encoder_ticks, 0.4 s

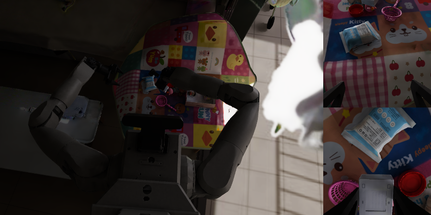R joints -77 -31 103 90 -80 -55 -2, 588 8 112, 13 24 -96, 87 -49 0, 44. L joints 49 56 -64 -74 31 -7 74, 601 278 148, -10 -76 -65, -99 13 0, 89. Camera -18 -38 1322, 35 2 -94, 6 -100 0
1169,1692,3224,3077,1139,1423,2026,44,2607,2689,1317,1209,2406,1972,2894,89

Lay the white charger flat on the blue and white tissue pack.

1177,1877,3230,2851,1171,1431,2112,0,2607,2689,1317,1209,2406,1972,2894,90
